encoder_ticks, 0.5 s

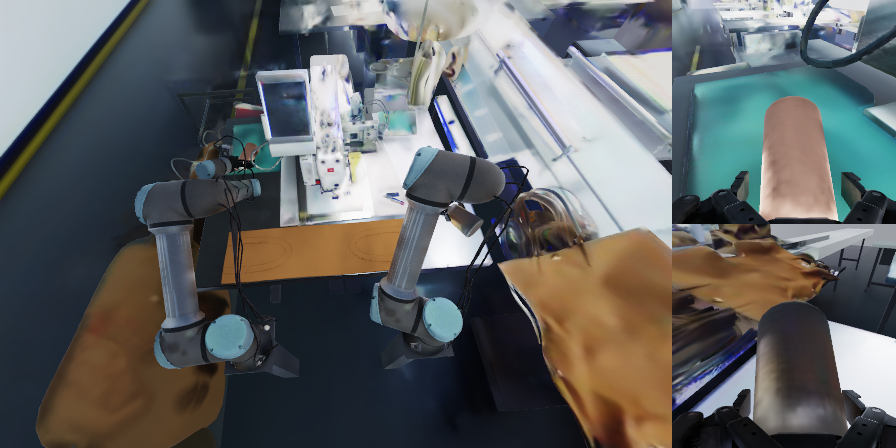R joints 67 -51 92 -92 -132 -39, 454 -546 32, -70 -43 -57, -53 85 0, 87. L joints 93 -32 80 -188 -110 -164, 878 399 30, 74 -30 -60, -37 -93 1, 88. Camera -171 -9 1056, 52 -1 -85, -7 -100 -3
2810,1465,3100,1004,545,1604,87,3109,1681,2955,-93,797,178,88

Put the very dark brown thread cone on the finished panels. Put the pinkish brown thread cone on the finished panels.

2808,1460,3105,1002,543,1601,38,3108,1687,2950,-95,798,177,22
